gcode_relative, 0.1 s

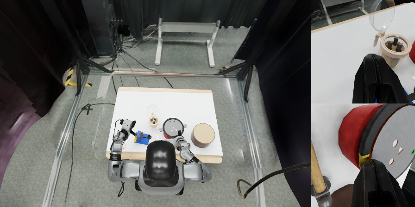R 260 -100 124, 56 17 -81, 79 16 59, 0. L 329 170 194, 81 -47 -34, -51 -86 0, 0. Camera -124 22 1224, 50 1 -87, 2 -100 0

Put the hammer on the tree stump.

T1 G91 G1 X0.8 Y0.2 Z0.1
